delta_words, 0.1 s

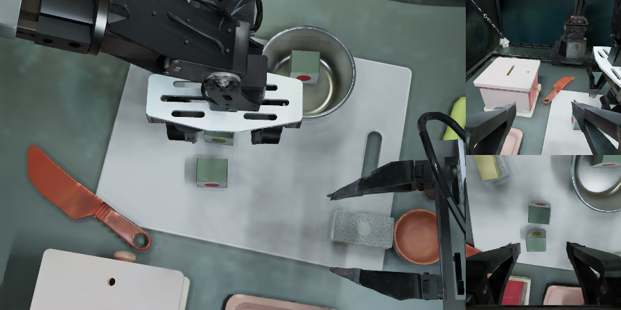R -13 679 196, -2 100 1, 100 2 -5, 58. L 96 572 72, -96 26 2, 2 -1 100, 59. Camera 778, -1 97 25, 100 1 0

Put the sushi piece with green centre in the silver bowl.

R left 17 down 19 near 16 tipleft 1 open 1 L right 0
